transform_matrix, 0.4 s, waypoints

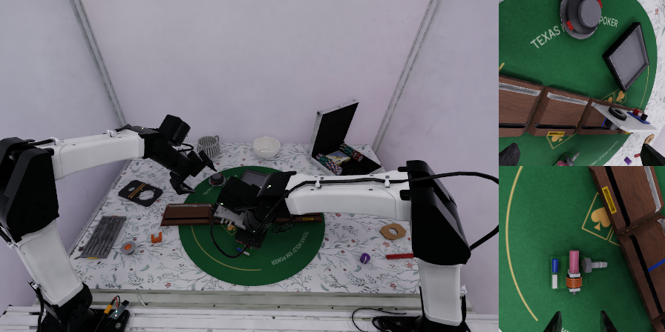R 206 10 96, 33 18 -93, 90 -36 25, 31. L 373 162 137, 30 -47 -83, 45 -70 55, 94. Camera -167 -1 655, 76 2 -65, 2 -100 0
right matrix: 0.291 0.897 0.331 0.206 0.914 -0.364 0.181 0.010 0.283 0.250 -0.926 0.096; gripper: 0.031
left matrix: 0.841 0.453 0.296 0.373 0.541 -0.700 -0.466 0.162 -0.004 0.551 -0.834 0.137; gripper: 0.094

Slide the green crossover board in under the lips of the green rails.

right matrix: 0.305 0.851 0.427 0.200 0.921 -0.378 0.097 0.008 0.245 0.364 -0.899 0.061
left matrix: 0.841 0.452 0.297 0.373 0.541 -0.701 -0.464 0.162 -0.002 0.551 -0.835 0.137; gripper: 0.095
